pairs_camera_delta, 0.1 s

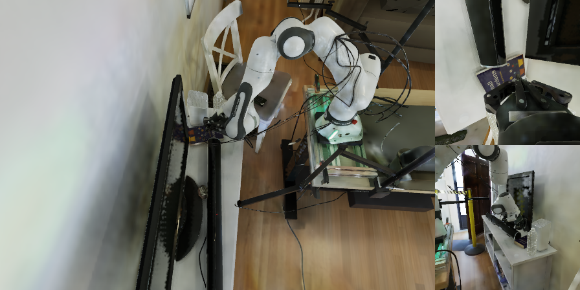R -54 -83 1394, -52 36 77, -85 -29 -44, 0. Camera 1309, 0 -45 -89

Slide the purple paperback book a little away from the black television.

position x=-43 y=+10 z=+16 rotation rx=-0.6 ry=-2.1 rz=+2.2
